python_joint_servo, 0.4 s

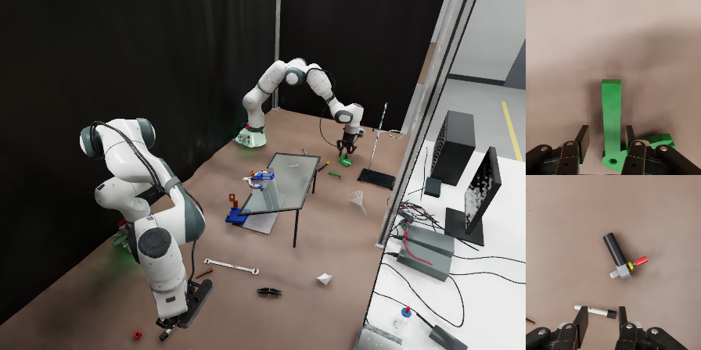R joints -11 13 -20 -102 6 112 -37, 533 -824 280, -4 5 -100, 3 -100 -5, 36. L joints 3 38 10 -105 -20 136 -51, 609 651 25, -5 -16 -99, 98 -21 -1, 42. Camera 954 -1103 1122, -39 70 -60, 88 48 0
right.servo_j([-0.193, 0.232, -0.346, -1.776, 0.099, 1.946, -0.640])
right.gripper.move(0.036)
left.servo_j([0.059, 0.656, 0.170, -1.827, -0.349, 2.365, -0.890])
left.gripper.move(0.042)

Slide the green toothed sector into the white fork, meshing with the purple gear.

right.gripper.move(0.035)
left.servo_j([0.071, 0.685, 0.159, -1.796, -0.352, 2.366, -0.888])
